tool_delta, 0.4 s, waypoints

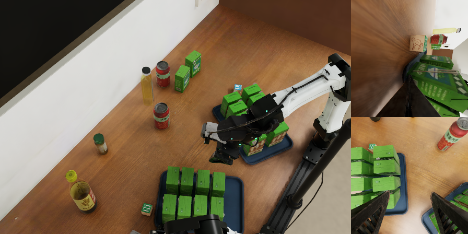R 127 933 530, -51 85 11, 20 -1 98, 79. L -42 1082 326, 6 46 89, 5 -89 45, 0. Camera 1101, 0 82 58, 100 0 0

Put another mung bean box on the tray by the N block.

R569640520495504508501 L490479503510495499500
